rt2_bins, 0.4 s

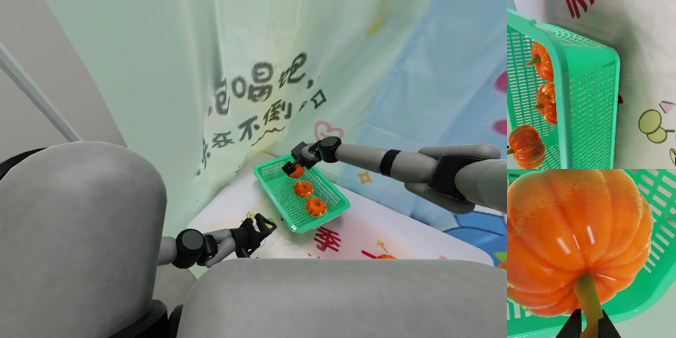R 631 -148 144, 47 -3 -88, 69 63 34, 8. L 301 22 147, 36 -73 -58, -26 52 -81, 89. Base. Camera 66 61 686, 69 0 -72, 0 -100 1

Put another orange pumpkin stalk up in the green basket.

0 132 128 111 126 129 122 255 128 128 128 128 128 128 0 128 128 128
